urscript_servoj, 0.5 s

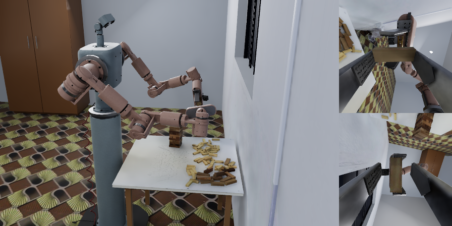R joints -45 96 117 -52 52 109 76, 547 -57 344, -5 97 -25, -98 -9 -17, 56. L joints -129 -98 113 -73 -77 68 -20, 537 -39 352, 3 -98 -18, -14 -19 97, 66. Camera 562 -1776 946, -10 93 -34, 99 10 0
servoj([-0.7860, 1.6818, 2.0433, -0.9012, 0.9057, 1.9100, 1.3329]) # right
rq_move(82) # right
servoj([-2.2511, -1.7127, 1.9780, -1.2683, -1.3519, 1.1929, -0.3439]) # left
rq_move(49) # left

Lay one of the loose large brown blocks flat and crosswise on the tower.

servoj([-0.7813, 1.6702, 2.0466, -0.9058, 0.9130, 1.9250, 1.3409]) # right
rq_move(0) # right
servoj([-2.2517, -1.6992, 1.9743, -1.2869, -1.3582, 1.2020, -0.3568]) # left
rq_move(73) # left
